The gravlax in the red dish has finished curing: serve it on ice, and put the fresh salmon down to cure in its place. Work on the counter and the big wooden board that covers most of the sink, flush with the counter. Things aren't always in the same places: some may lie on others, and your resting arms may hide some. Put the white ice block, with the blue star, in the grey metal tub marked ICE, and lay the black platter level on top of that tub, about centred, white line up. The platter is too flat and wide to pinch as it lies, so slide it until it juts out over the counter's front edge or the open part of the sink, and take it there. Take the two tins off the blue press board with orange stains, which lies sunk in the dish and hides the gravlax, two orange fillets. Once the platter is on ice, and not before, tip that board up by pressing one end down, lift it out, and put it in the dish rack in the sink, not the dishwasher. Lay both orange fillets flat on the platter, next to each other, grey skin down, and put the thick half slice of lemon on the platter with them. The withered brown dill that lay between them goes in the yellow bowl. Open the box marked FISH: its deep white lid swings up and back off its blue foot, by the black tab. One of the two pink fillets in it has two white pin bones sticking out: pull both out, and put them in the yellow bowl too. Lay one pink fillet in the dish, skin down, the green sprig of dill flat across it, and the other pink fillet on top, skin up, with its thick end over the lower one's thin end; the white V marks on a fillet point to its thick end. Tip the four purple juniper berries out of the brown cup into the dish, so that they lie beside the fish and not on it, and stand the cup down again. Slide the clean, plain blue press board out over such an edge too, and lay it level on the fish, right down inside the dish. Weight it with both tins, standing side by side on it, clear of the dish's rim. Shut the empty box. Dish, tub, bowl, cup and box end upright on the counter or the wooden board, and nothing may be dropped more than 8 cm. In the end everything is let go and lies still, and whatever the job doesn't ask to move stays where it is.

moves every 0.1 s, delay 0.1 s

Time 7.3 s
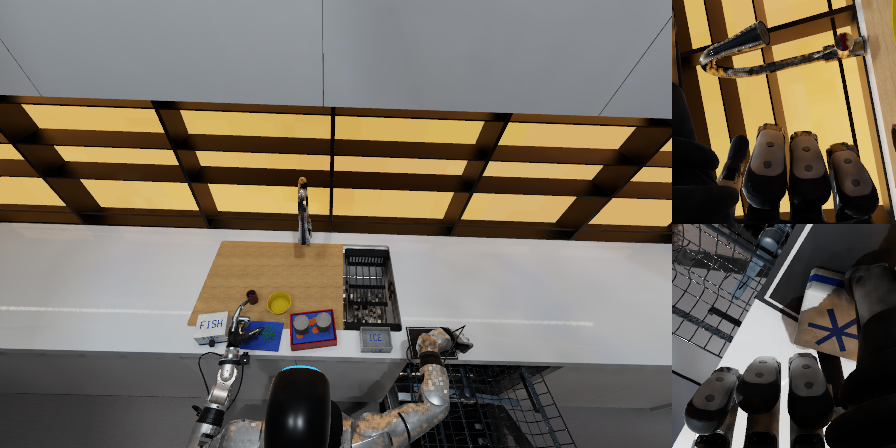C545 R607735337500600500406500465037e566689289 L443704347582476552444484581082e423718262

R506495498500502498489
R506495498501502497489
R504481498501502497490
R503466499
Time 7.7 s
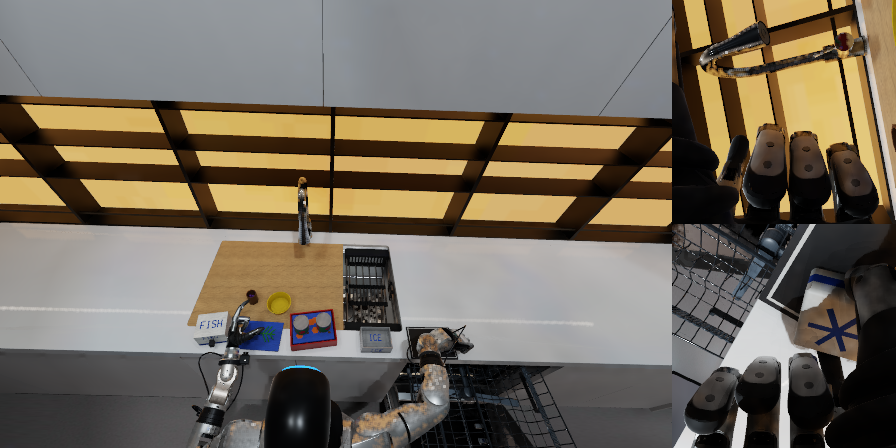C545 R607735337500600500406500465037e566688289 L443704347582476552444484581082e423718262

R497466499500493498490
R492476499499484497490
R485484500499478498490
R478486505501476500490
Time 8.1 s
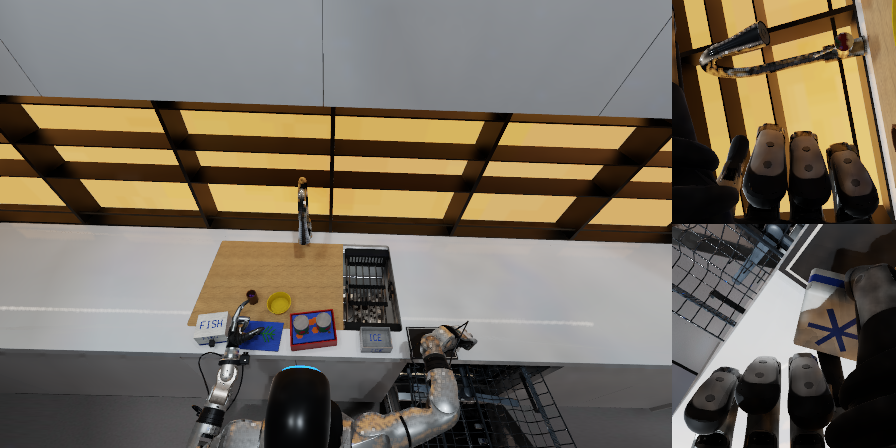C545 R605726336502600499411501455037e569682284 L443704347582476552444484581082e423718262

R477486507501476501490
R478486507502476501490
R479487506502477500490
R479487506502477500490
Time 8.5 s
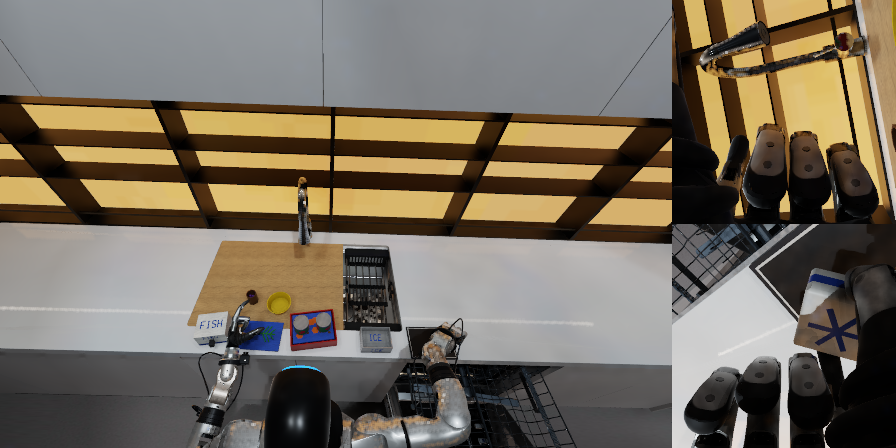C545 R596723336501600498429499430037e571676277 L443704347582476552444484581082e423718262

R478488507502477500490
R480489506502477501490
R481491505502476501490
R482492506503476500490
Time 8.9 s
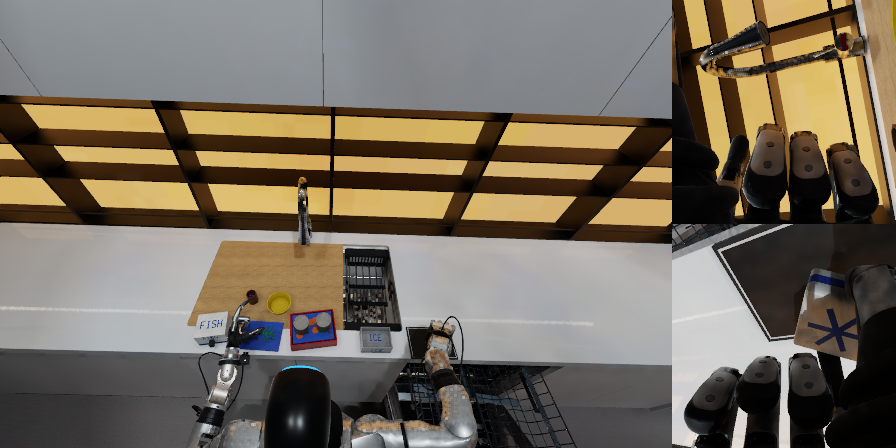C545 R588721337500600498452498412037e571672272 L443704347582476552444484581082e423718262

R482492506503477500490
R483492505503477500490
R485492505503477499490
R486493505503478498490
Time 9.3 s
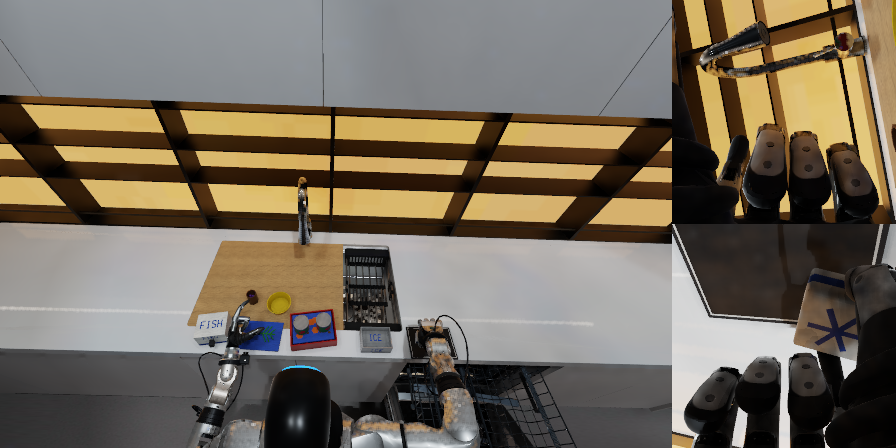C545 R579721338498600498481498402037e570670271 L443704347582476552444484581082e423718262

R486493505503478498490
R486493505503478499490
R486493505502478499490
R486492506503478499490
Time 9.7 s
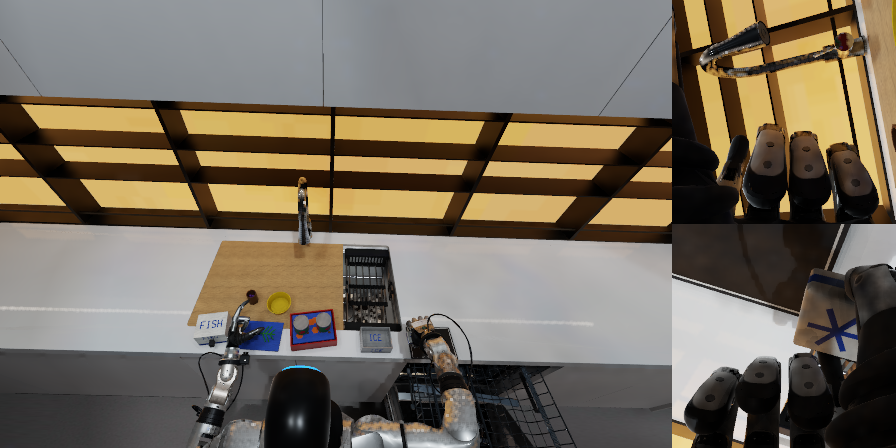C545 R572721339498600498511498401037e570670271 L443704347582476552444484581082e423718262

R487492506503478499490
R487493505503478499490
R486493505503479499490
R486493505503479499490
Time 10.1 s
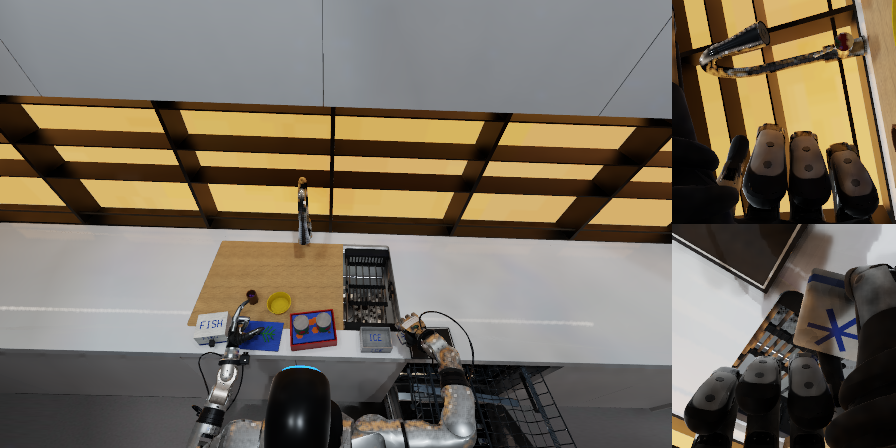C545 R564721339499600498540499408037e571674274 L443704347582476552444484581082e423718262

R486494506503479500490
R487495506502479500490
R487496505502479500490
R486497504502479500490
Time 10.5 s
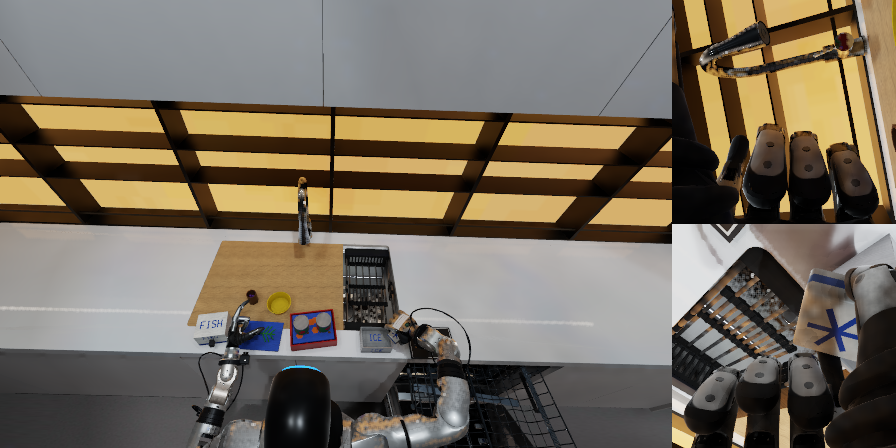C545 R557721340499600499564500424037e570678280 L443704347582476552444484581082e423718262

R486499503502479500490
R485500503501479500490
R485500503501479500490
R485501503501479500490
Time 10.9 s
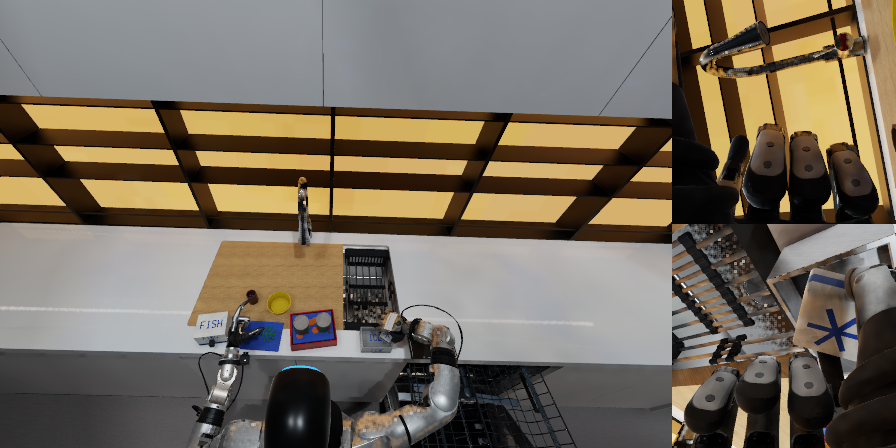C545 R550722341499600499584500446037e567681288 L443704347582476552444484581082e423718262

R486502503501479500490
R488503503500481500490
R495503502500488499490
R500506501500494499490
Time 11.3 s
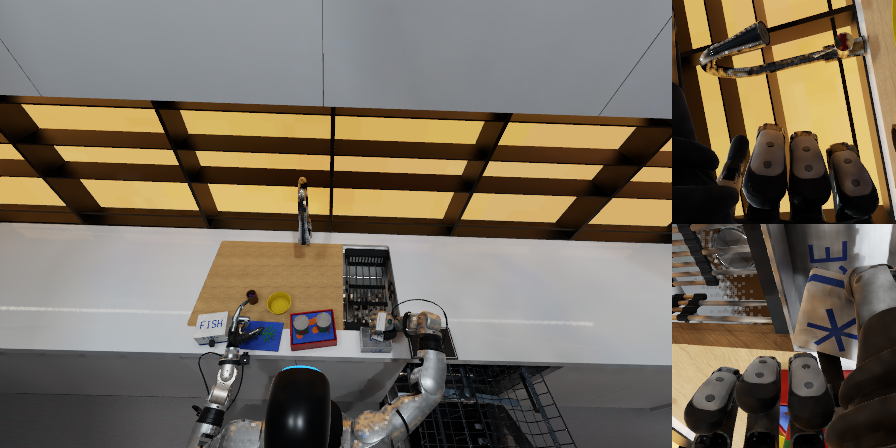C545 R543723342499600499596501472037e562682296 L443704347582476552444484581082e423718262

R500507502
R498506504
R498506504501499501490e499496501
R498505504e499495502
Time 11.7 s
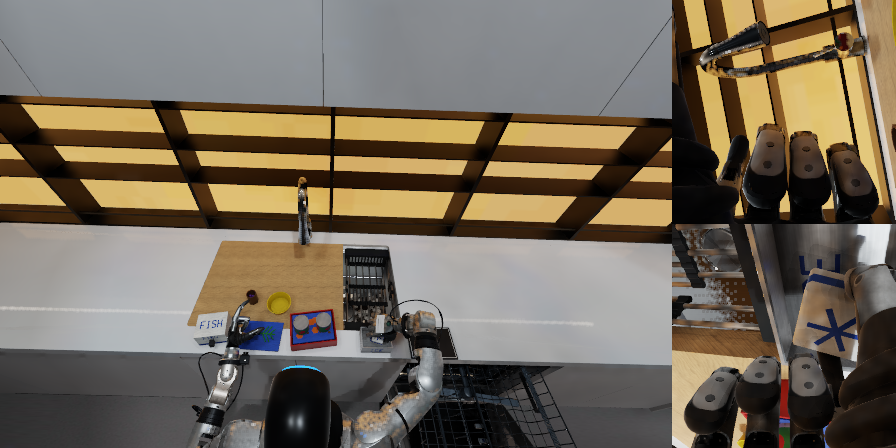C545 R543726341500600498596500473037e562682297 L443704347582476552444484581082e423718262

R497505504
R498504503502500501490
R499500504
R499498504
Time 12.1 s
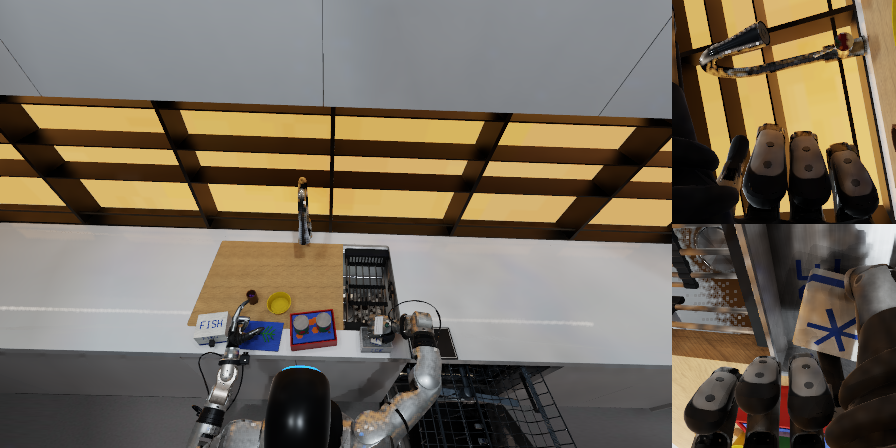C545 R543729341500600498597500475037e561682298 L443704347582476552444484581082e423718262

R500497504
R500497504
R500497504
R500496504
R500496504
R500497504
R500496504
R500496504
R500496504
R500497504
R500496504
R500496504
R500496504
R500496504
R500496504
R500497504
R500497503
R500498502
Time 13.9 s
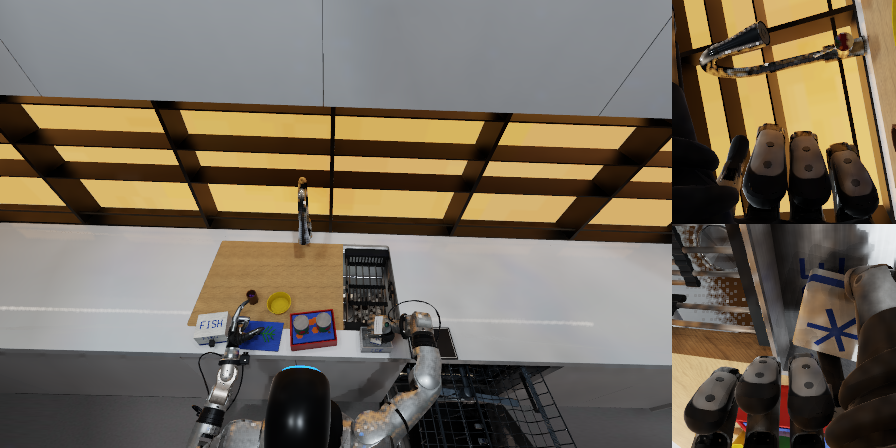C545 R543729342500600499597500475037e561682298 L443704347582476552444484581082e423718262

R499498501
R500499501
R499499501
hold
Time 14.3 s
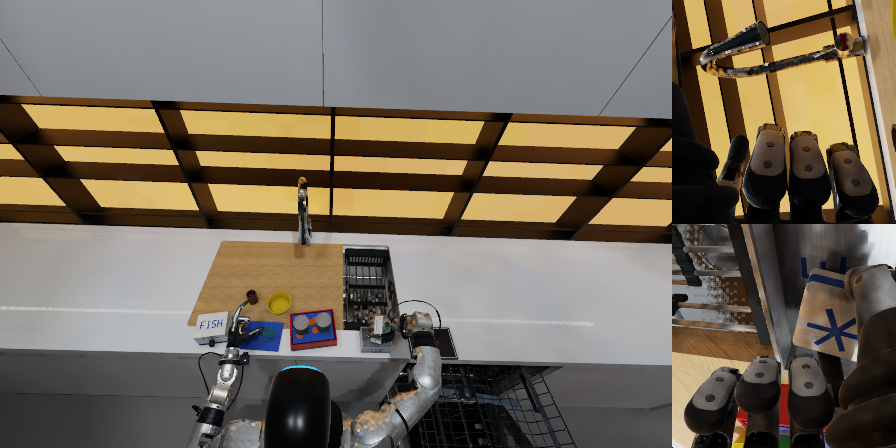C545 R543729342499600499597500475037e561682298 L443704347582476552444484581082e423718262

hold
R500504501
R501510502
R501509501
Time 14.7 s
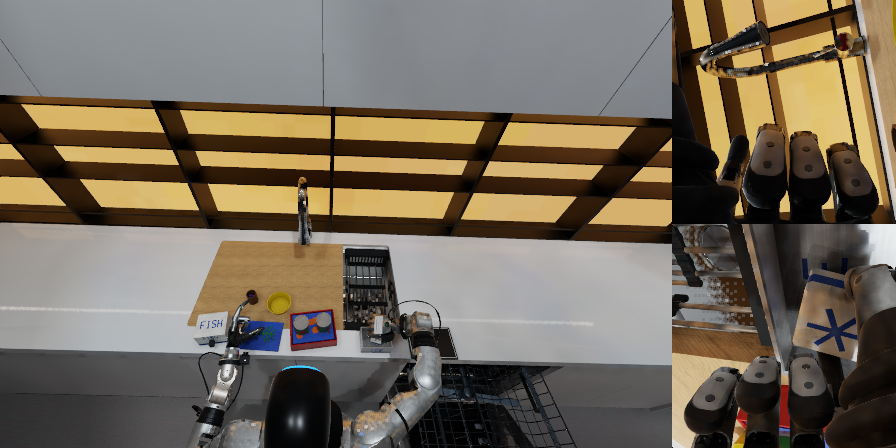C545 R542729342499600500597501475037e561682298 L443704347582476552444484581082e423718262

R502505500
R502502499499500500518
R501501499499500500518
R502501500500501499510
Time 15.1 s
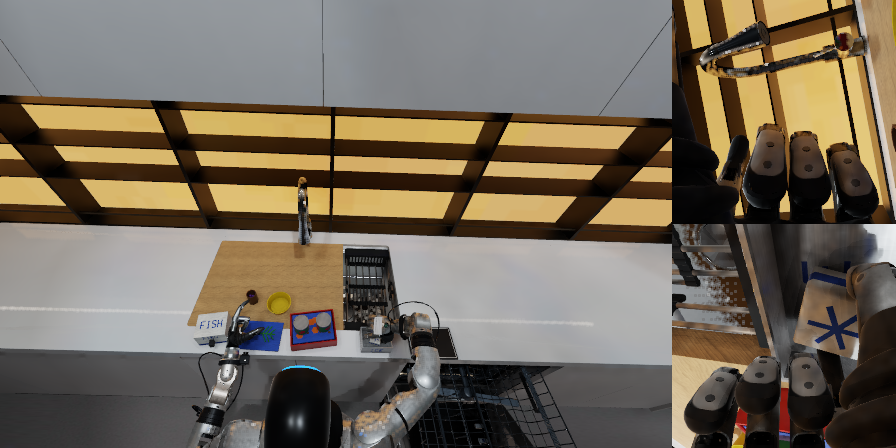C545 R542731342498600500597502475043e561683298 L443704347582476552444484581082e423718262

hold
R501485500
R502471500
R509471500500506497500
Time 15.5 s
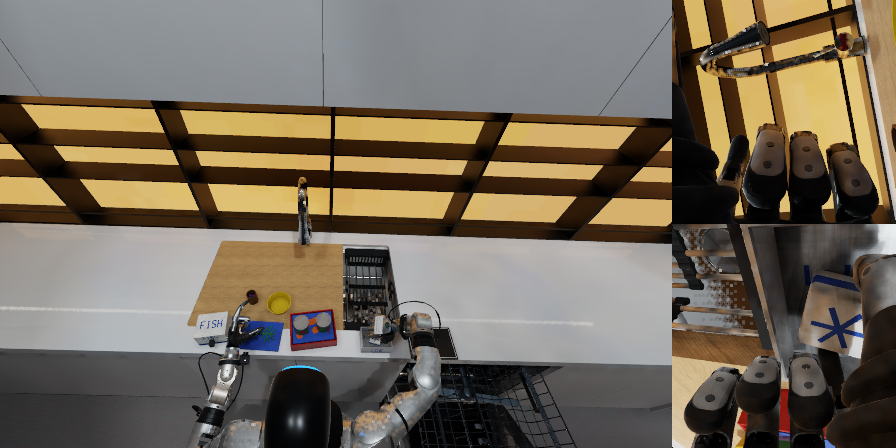C545 R543728342499600500597501474048e561682297 L443704347582476552444484581082e423718262

R515480501500513495500
R521487502501518494500
R522488503502520493500
R523491504503520492500e510492482
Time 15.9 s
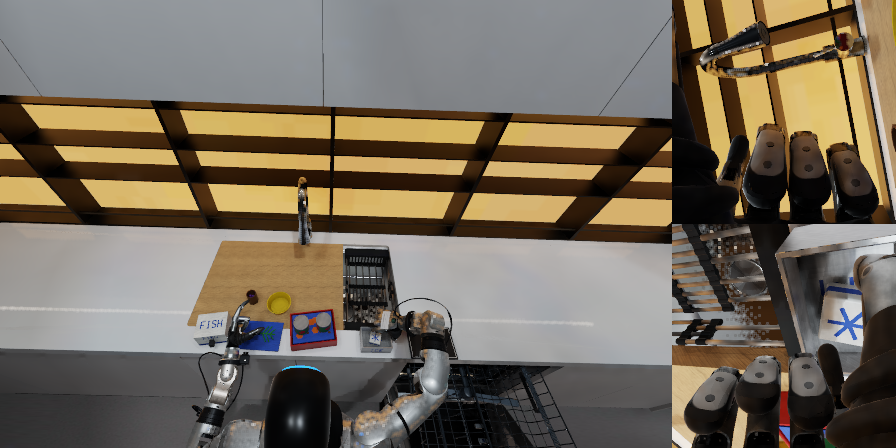C545 R550722343508600500591493459048e564678294 L443704347582476552444484581082e423718262

R521491506504520493500e509491482
R522497505503520492506
R522499504502521493506
R524500504502521492506
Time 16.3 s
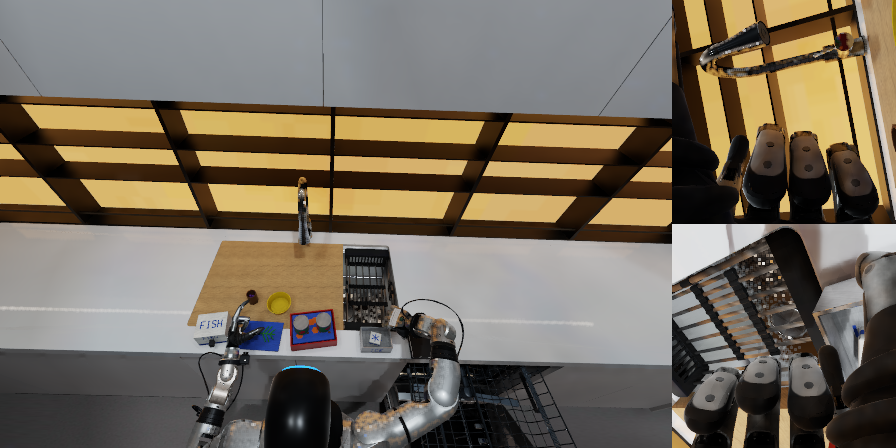C545 R559719344519598501577485438051e567676288 L443704347582476552444484581082e423718262

R525500505502521492500
R526500505503521492506
R527500504503522491505
R528500504503522491505
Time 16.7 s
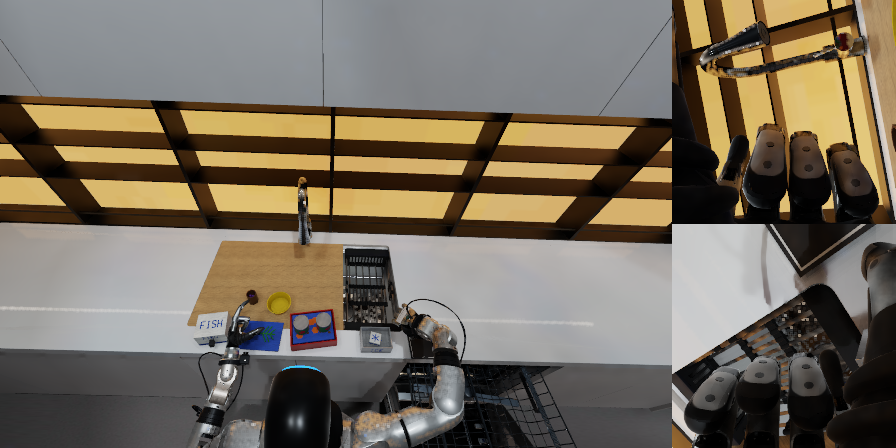C545 R568719345530595497557480420057e568675284 L443704347582476552444484581082e423718262

R527500505503522491500
R528502504503522491505
R529504503503522490505
R531508503503523490500
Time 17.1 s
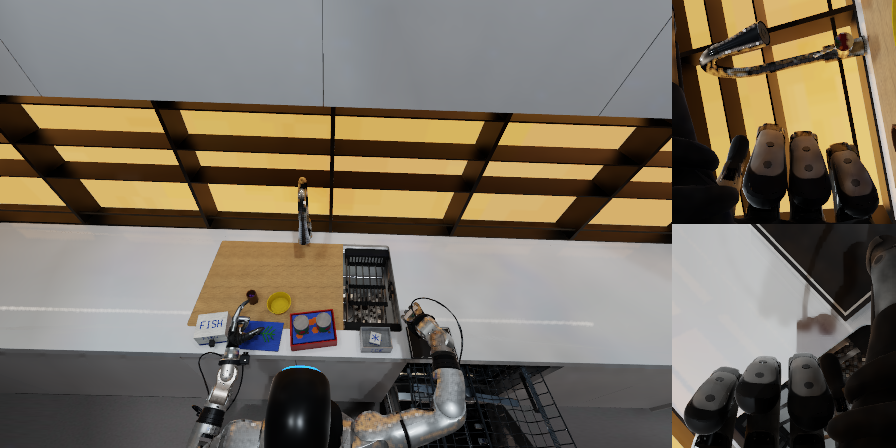C545 R577720347538592491533478408061e569675283 L443704347582476552444484581082e423718262

R532511504503523490500
R531513504502521490500
R529512502502518490500
R526510500502515491500
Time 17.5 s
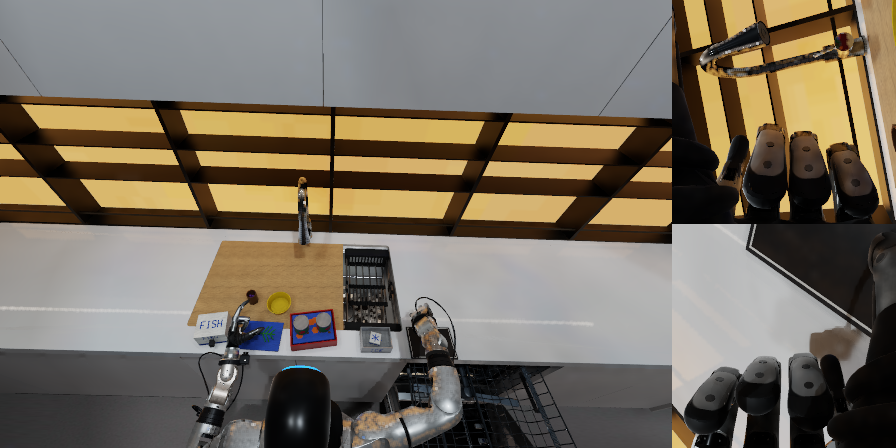C545 R585725349544588483507478403063e569678285 L443704347582476552444484581082e423718262

R519506499501510494500
R514506499501507495500
R511507499500505496500
R509507500500504497500
